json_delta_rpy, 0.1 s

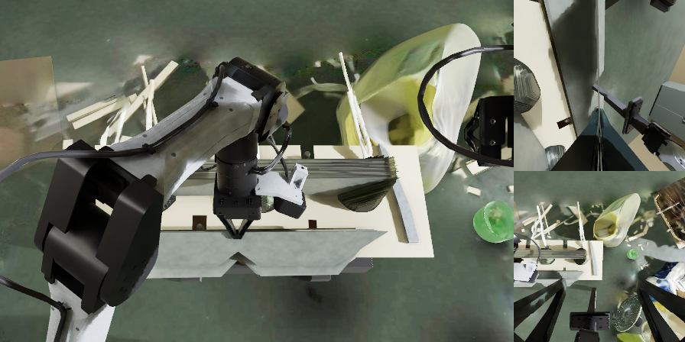R 282 -293 310, 48 -1 -88, 2 -100 2, 98. L 236 25 81, -52 2 -85, -85 0 52, 1. Camera 53 2 712, 41 -1 -91, -1 -100 1

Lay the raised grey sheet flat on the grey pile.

{"left": {"position": {"x": -0.5, "y": 0.2, "z": -0.4}, "grip": 0.00}}
